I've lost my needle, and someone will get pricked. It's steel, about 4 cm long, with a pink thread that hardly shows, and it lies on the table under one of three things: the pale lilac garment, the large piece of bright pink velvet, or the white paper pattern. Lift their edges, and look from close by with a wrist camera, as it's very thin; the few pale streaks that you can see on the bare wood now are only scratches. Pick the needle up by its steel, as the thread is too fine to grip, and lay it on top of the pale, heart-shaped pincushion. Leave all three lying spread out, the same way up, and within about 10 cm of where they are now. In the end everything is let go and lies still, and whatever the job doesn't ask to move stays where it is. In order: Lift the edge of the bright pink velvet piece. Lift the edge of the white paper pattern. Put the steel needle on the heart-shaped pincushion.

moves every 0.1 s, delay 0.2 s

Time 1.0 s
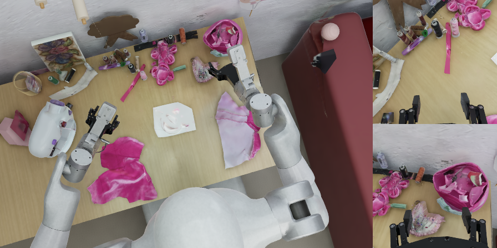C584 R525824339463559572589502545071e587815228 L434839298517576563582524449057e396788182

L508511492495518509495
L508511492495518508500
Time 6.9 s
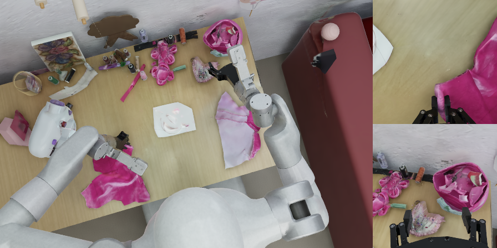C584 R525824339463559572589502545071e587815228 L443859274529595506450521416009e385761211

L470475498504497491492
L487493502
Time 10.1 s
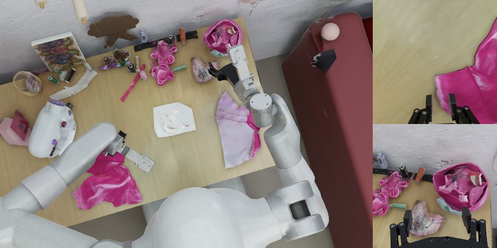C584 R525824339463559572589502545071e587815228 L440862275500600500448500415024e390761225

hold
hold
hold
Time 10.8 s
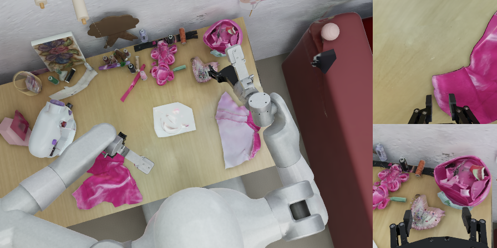C584 R523827336464567564588503547071e590813234 L437857273500600500448500415024e388758221

R497511489487496490500e533470552 L485471495e492478484
R500507494491497491500e524475542 L487478498e494479489
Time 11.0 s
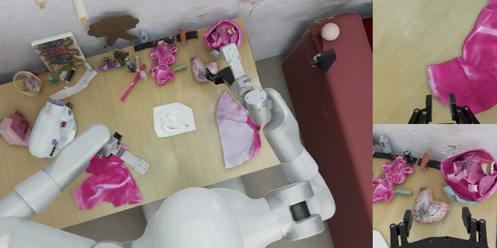C584 R522828334465572560588503548071e594811239 L436854272500600499447499415024e387756219

R501507495491497490500e514477540 L487478498
R497509491488496489500 L485472495
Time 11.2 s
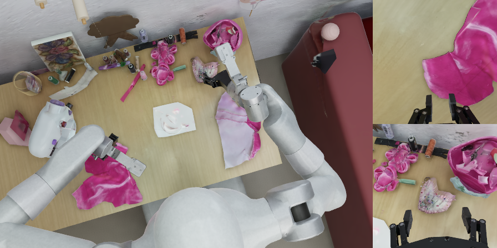C584 R521830331467578553587502550071e598806247 L433849271500600500448500415024e386753217

R498503497493497493500 L488478497
R495503497493497494500e502480531 L495491500
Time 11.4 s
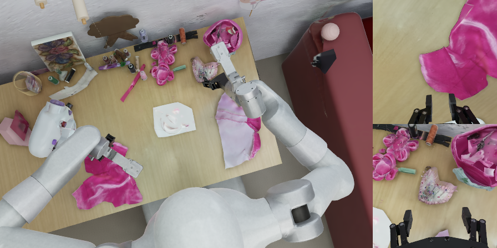C584 R520833328473586543585500553071e599802255 L430843270500600499448500415024e384749213

R494511488487496491500e509460547 L499498500e500489502
R494513488491500491492 L498499500e501487503
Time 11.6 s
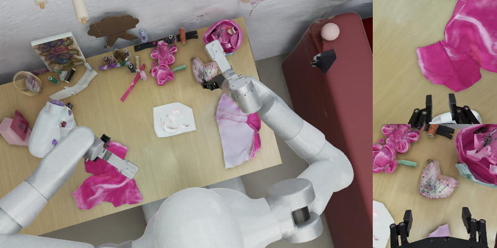C584 R519835326474589538584502554071e599799261 L430841270500600500448500415024e384748212

R494513489497505494492 L497498502
R492512487498503497494 L499499501
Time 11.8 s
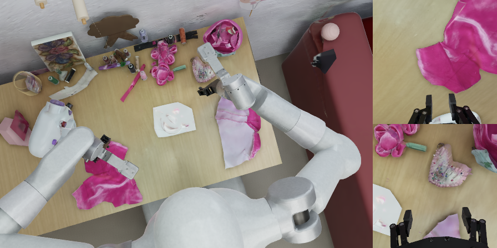C584 R517838323480593530584500554069e600793268 L430841270500600500448500415024e384747212

R492513485500504499485e500492508
R490518481501508500486e498496505
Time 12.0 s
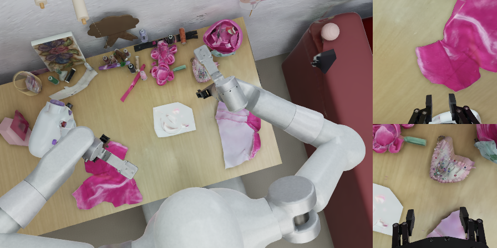C584 R515842319483594529586500551061e600789272 L430841270500600500448500415024e384746212

R488522474501508500491 Le501489504
R491513484501504500500 Le502487505
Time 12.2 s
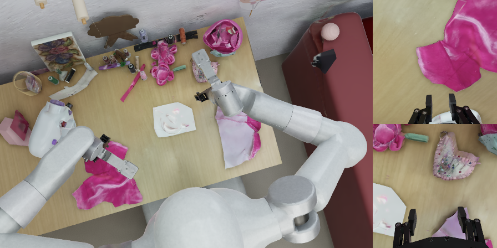C584 R513846315485594531589499545051e600789272 L430841270500600500448500415024e384745213

R490514482500504500486e494497507 L498499501
R489519479501508500486e491494513
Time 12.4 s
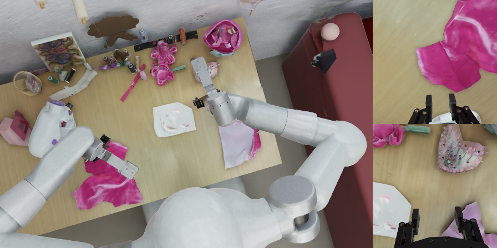C584 R512848312485594532590499543051e599789273 L429841270500600500448500415024e385744213

R486519477501507501491
R489511485501504501500
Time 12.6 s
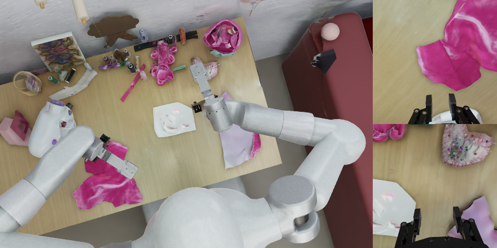C584 R510853308488594533593499537039e598789274 L430841270500600500448500415024e385743214

R492510487501503500486e490493513 Le502489504
R493510490501504500486e488492515 Le502488505
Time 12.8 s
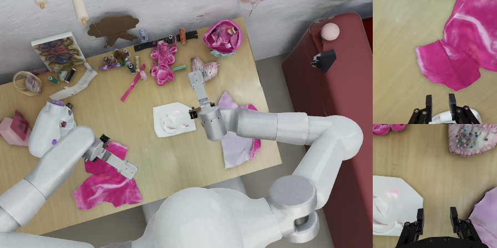C584 R508856304488594533594500534037e596788277 L429841270500600500448500415024e385743214

R492508491501504500491 L499499501
R493506492501503500500
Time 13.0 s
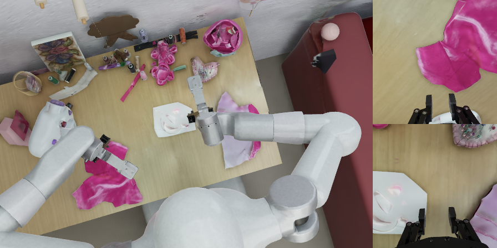C584 R507858302489593534595500530026e594787279 L429841270500600500448500415024e385741214

R494506493501502500500
R496505495
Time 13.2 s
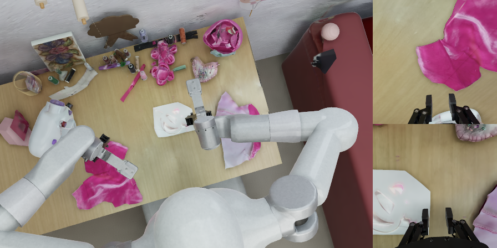C584 R505860299490593535596500527024e591786281 L429841270500600500448500415024e385741215

R497503497
R498503497500501500500 Le502493503
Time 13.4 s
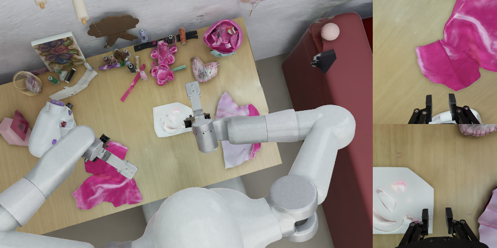C584 R505861298491593536596499527024e590786282 L429841270500600500448500415024e385740215

R497503496501502500500e493493509 Le502493503
R497504496501502500500e491492510
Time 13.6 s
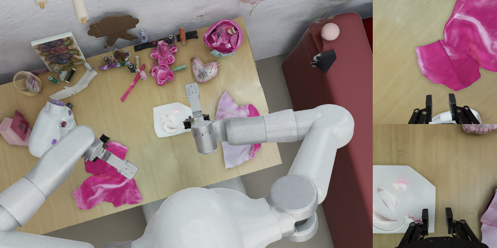C584 R504861298491593536597500526024e589786282 L430841270500600500448500415024e385740215

R496502498
R498501499
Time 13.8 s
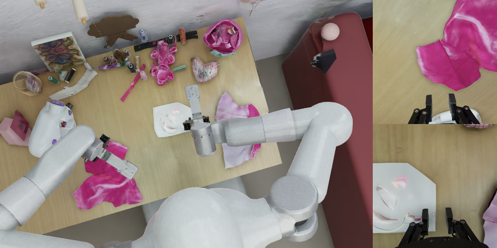C584 R504863297492593536597499524024e587784284 L429841270500600500448500415024e386739215

hold
hold
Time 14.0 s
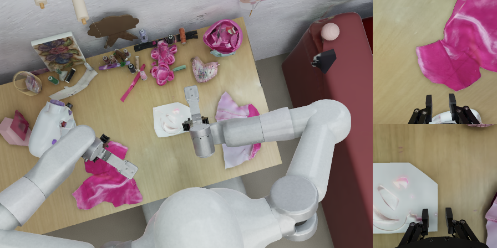C584 R504863296491593536597499524024e587784284 L429841270500600500448500415024e386739215

hold
hold
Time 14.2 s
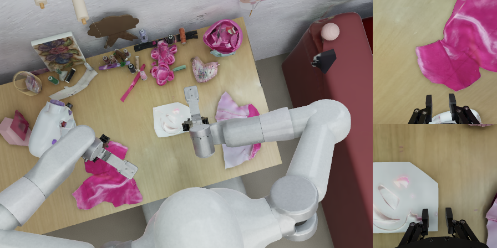C584 R504863296491593536597499524024e587784284 L429841270500600500448500415024e386739215

hold
R499505500500501500500
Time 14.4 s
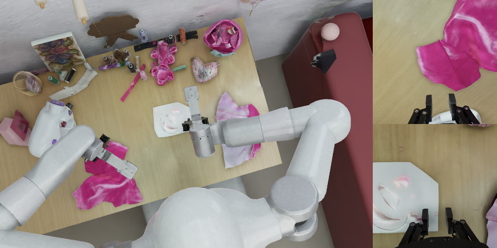C584 R503863296491593537597499524024e587784284 L429841270500600500448500415024e386739216

R499509500
R500510499
R501508499e496492506
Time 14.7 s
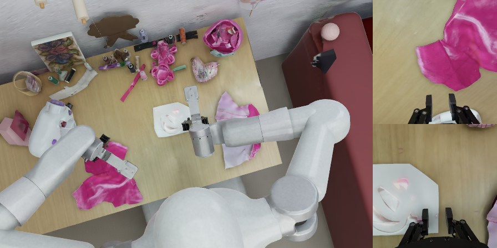C584 R503864297492593537597499524024e586785284 L429841270500600500448500415024e386739216

R500508499e495490509
R499505503
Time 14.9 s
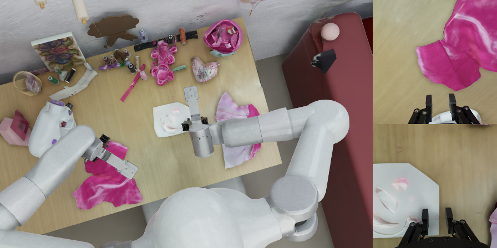C584 R504867296492593536597499523024e585784285 L429841270500600500448500415024e386739216

R499504501500500500491
R500503500500500500491
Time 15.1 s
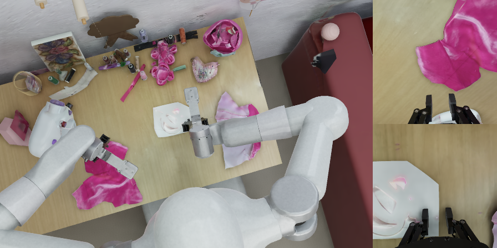C584 R503867297492593537597499524024e585783286 L429841270500600500448500415024e386739216

R500504500500500500484e496491507
R500504499499500500489e495489508
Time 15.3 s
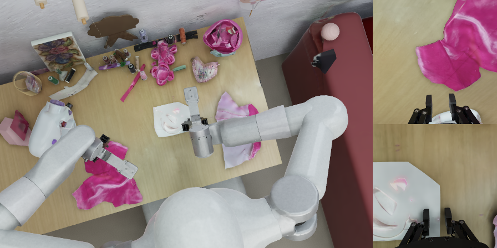C584 R503868297492593537597500523014e584782287 L429841270500600500448500415024e386739216

R501502500500499500488
R501501499500500500492
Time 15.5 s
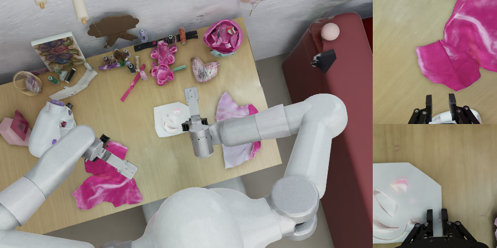C584 R503869297492593537597500523008e583781288 L429841270500600500448500415024e386739216

R501501499499500500492
R501501499499500500492
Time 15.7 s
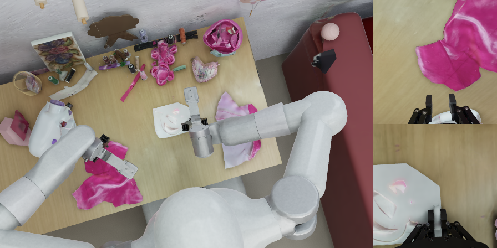C584 R503869297491593537597500524008e583780288 L429841270500600500448500415024e386739216

hold
hold
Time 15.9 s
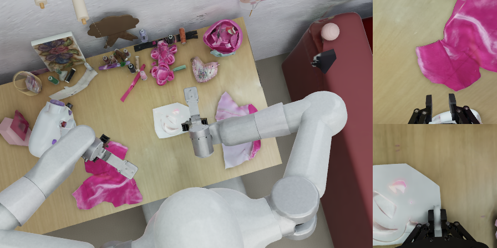C584 R503869297491593537597500524008e583780288 L429841270500600500448500415024e386739216

hold
hold
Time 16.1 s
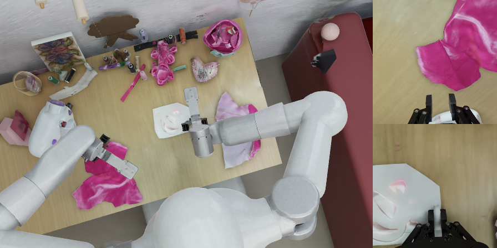C584 R503869297491593537597500524008e583780288 L429841270500600500448500415024e386739216

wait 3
R499487499
R498472499
R481469500501500504492
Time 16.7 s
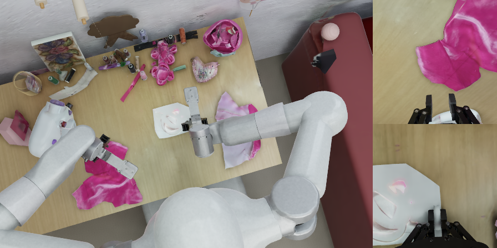C584 R504868296492593535597499523008e583780289 L429841270500600500448500415024e386739216

R470476498501500507492e485488511
R469482494500499507492e481488512
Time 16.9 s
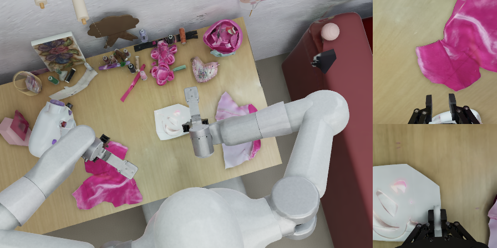C584 R501861295490593535597502522008e582778290 L429841270500600500448500415024e386739216

R479486500501499504492
R482492499501499504492
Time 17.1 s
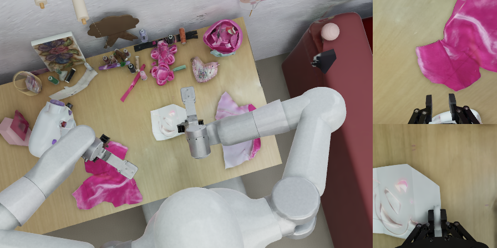C584 R496859294487593535597505523008e580777291 L429841270500600500448500415024e386739216

R481496498501500504492
R481496497500500504492e485492507
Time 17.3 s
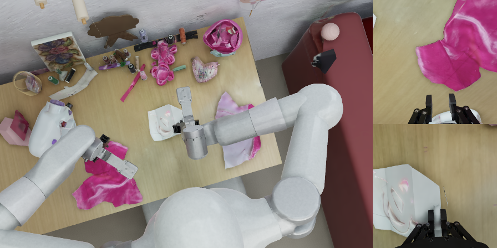C584 R494858294486593535597507523008e578776292 L429841270500600500448500415024e386739216

R483497497500499504492e485489508
R485494502502499503492
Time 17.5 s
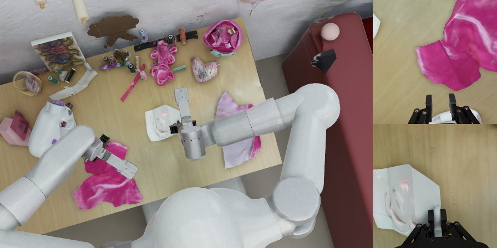C584 R491858292484593533597509522008e576775293 L429841270500600500448500415024e386739216

R488496501
R489496500500500502492
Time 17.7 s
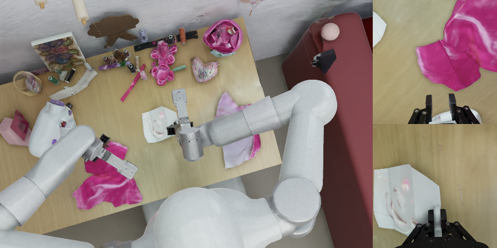C584 R488858292482592534597511523008e574774294 L429841270500600500448500415024e386739216

R489496499
R489497499501499503492e491493504
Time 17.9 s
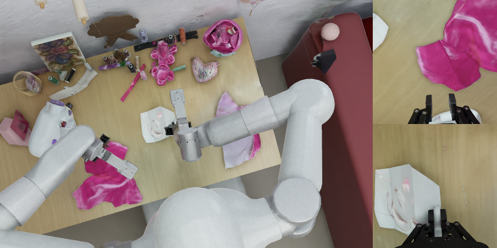C584 R487857292481592534597511523008e572774294 L429841270500600500448500415024e386739216

R490498499e491491505
R493496502
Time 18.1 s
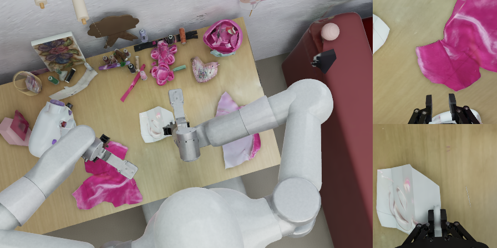C584 R486858291480592533597513523008e571773295 L429841270500600500448500415024e386739216

R495496502
R497497501
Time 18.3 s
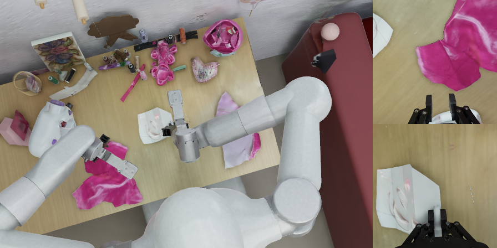C584 R485857291480592534596513523008e570772295 L429841270500600500448500415024e386739216

R497497501
R496497501
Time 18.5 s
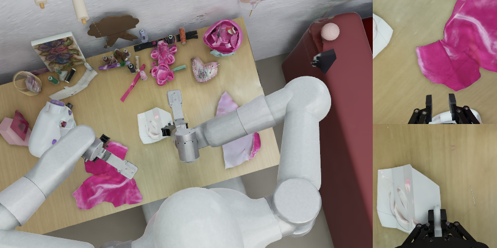C584 R485857291479592534596513523008e570772295 L429841270500600500448500415024e386739216

R496497502
R497497501
R498498501
hold
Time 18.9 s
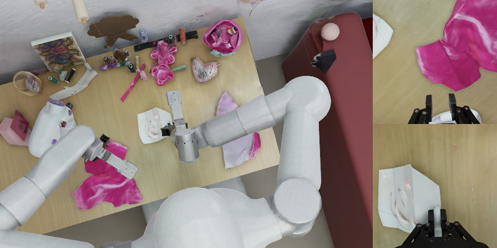C584 R484857291479592534596513523008e570772295 L429841270500600500448500415024e386739216

hold
hold
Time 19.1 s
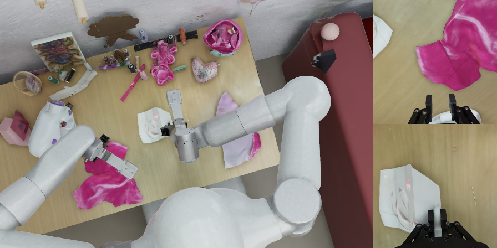C584 R484857291479591534596513524008e570772295 L429841270500600500448500415024e386739216

hold
R505514502500500495492
R509526503501500490492
R509525500501500491492
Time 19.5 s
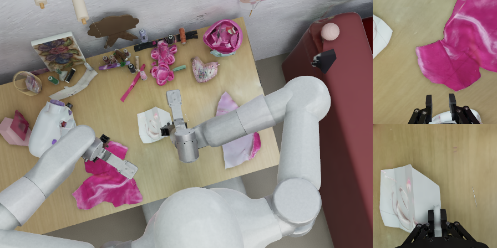C584 R484858292481592535597511524008e568773295 L429841270500600500448500415024e386739216

R509519499501500494492
R511517501501500495492
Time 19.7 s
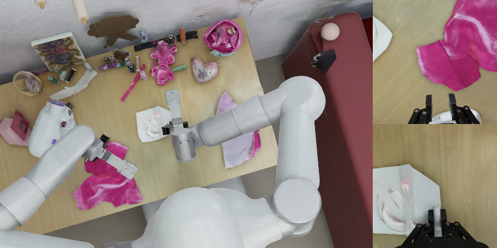C584 R486864293488592536597504524008e565774295 L429841270500600500448500415024e386739216

R509512500500500496492
R504505499499500498516e495494503
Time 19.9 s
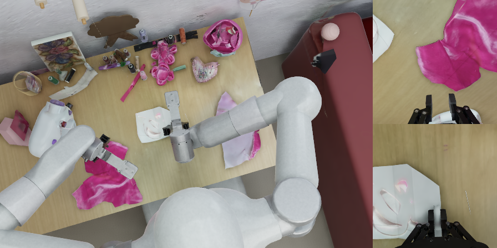C584 R488866293490592537597501523008e564775295 L429841270500600500448500415024e386739216

R502500499499500499516e495492503
R500495502501500500513
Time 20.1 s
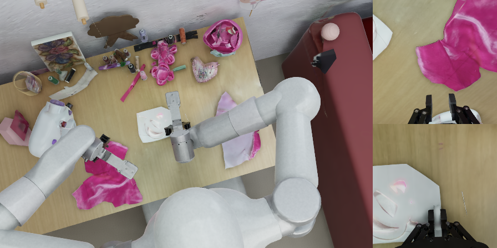C584 R489868292492593536597500523010e563774295 L429841270500600500448500415024e386739216

R500495500
R503487501501492500500
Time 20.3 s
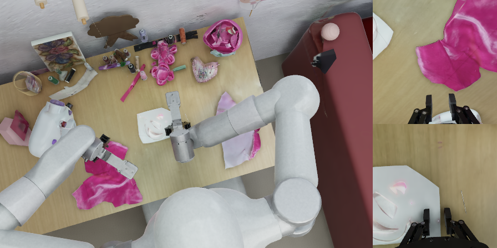C584 R489867293491593537597500523023e563773296 L429841270500600500448500415024e386739216

R505478504503483501500
R506484506503489501500
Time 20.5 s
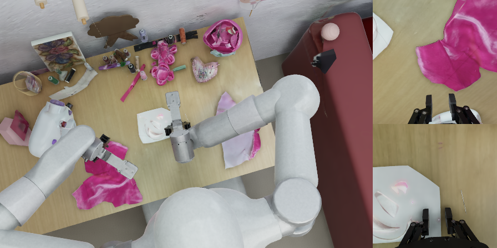C584 R489865292489593536596500528023e565771296 L429841270500600500448500415024e386739216

R505494504
R502500500
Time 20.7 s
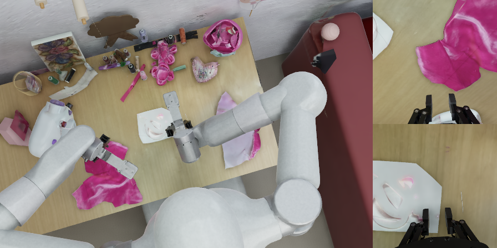C584 R490861294485592537593500537023e567768297 L429841270500600500448500415024e386739216

R502501500
R502501501
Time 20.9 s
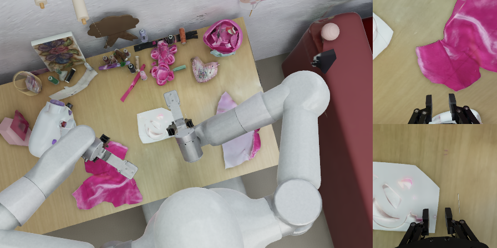C584 R490861294485591537593500537023e568767297 L429841270500600500448500415024e386739216

R502501500
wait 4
R508506506500499500500
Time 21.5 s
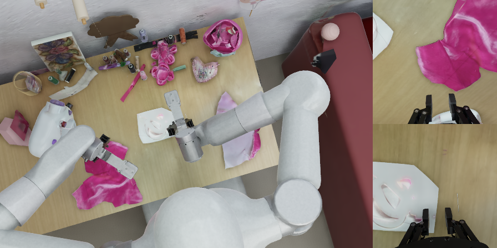C584 R490861294485591537593500538023e568767297 L429841270500600500448500415024e386739216

R514510510
R513508509500499499500
R510506508500499499496
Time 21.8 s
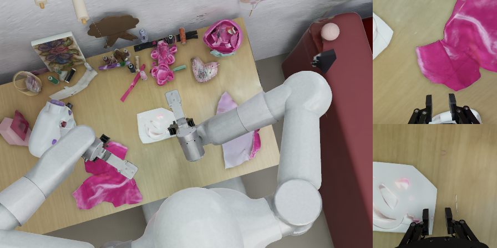C584 R493863296484591537592500538023e570767297 L429841270500600500448500415024e386739216

R509506508
R510506509501499500500
